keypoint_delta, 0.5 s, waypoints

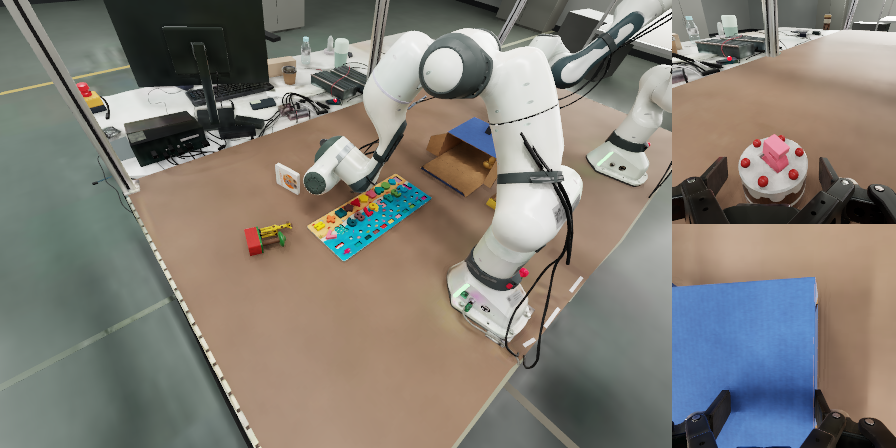R 691 635 1113, -17 97 -15, 73 22 65, 80. L 83 711 955, 30 41 86, 95 -1 -32, 88. Camera 752, 6 75 66, 100 -8 0

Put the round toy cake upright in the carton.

R500505500497499496503501502 L501519502494495505502494501
